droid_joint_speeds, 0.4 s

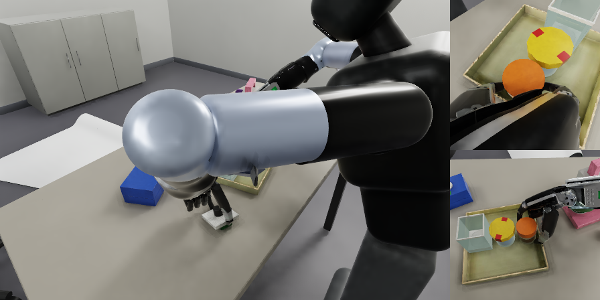R joints -97 -45 97 -82 -32 3 15, 334 -24 32, -47 54 -70, 76 65 0, 55, tips 0 8 146, -9 79 135, -10 40 76, -28 43 76, -45 48 72. L joints -86 80 -103 -107 17 16 -14, 240 247 22, -32 -17 -93, 91 -33 -25, 63, tips -21 -2 143, -11 73 131, 0 49 79, 16 48 69, 34 54 70. Camera -32 591 496, 49 -67 -56, -81 -59 0

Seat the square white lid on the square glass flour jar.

[-0.10, -0.13, -0.04, 0.02, -0.05, -0.09, 0.17, 0.38, 0.000, 0.000, 0.000, 0.000, 0.000, 0.000, 0.000, 0.000, 0.000, 0.000, 0.000, 0.000, 0.000, 0.000, 0.000, 0.00, 0.00, 0.00, 0.00, 0.00, 0.00, 0.00, 0.80, 0.000, 0.000, 0.000, 0.000, 0.000, 0.000, 0.000, 0.000, 0.000, 0.000, 0.000, 0.000, 0.000, 0.000, 0.000]
